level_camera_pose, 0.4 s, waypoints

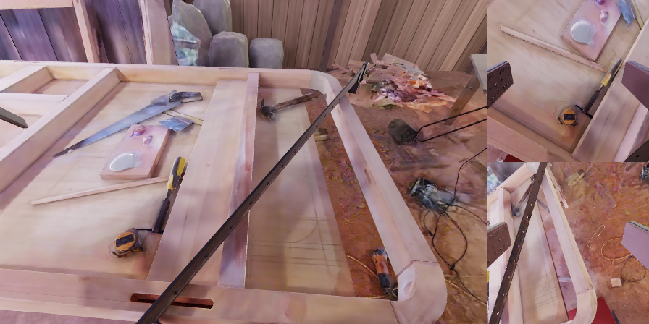R 482 124 204, -2 63 77, 82 45 -35, 94. L -417 230 305, 2 83 55, 80 -34 49, 94. Base. Camera 532, 0 68 73, 100 0 0
R620531301498563577582545465094 L396558326502583555580466549094 B500500500

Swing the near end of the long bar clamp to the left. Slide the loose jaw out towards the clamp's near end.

B499495523
